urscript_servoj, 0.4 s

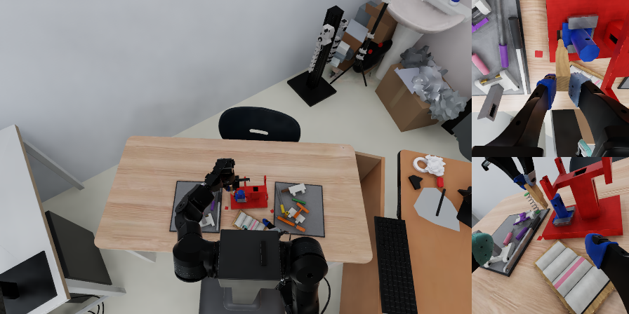R joints -28 6 -12 77 8 24 37, 184 -38 113, 88 46 -11, 37 -82 -44, 94. L joints -55 -12 52 57 -50 34 89, 332 64 128, -11 -10 -99, 4 -99 10, 13. Camera -111 17 1246, 47 2 -88, 2 -100 -2
servoj([-0.4963, 0.1015, -0.2082, 1.3478, 0.1373, 0.4114, 0.6414]) # right
rq_move(3) # right
servoj([-0.9612, -0.2121, 0.9039, 0.9984, -0.8805, 0.5971, 1.5550]) # left
rq_move(221) # left

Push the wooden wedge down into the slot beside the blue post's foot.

servoj([-0.4872, 0.1401, -0.2614, 1.3473, 0.1887, 0.3663, 0.6471]) # right
rq_move(0) # right
servoj([-1.0304, -0.1295, 1.0192, 0.7862, -0.9997, 0.5768, 1.4816]) # left
rq_move(255) # left
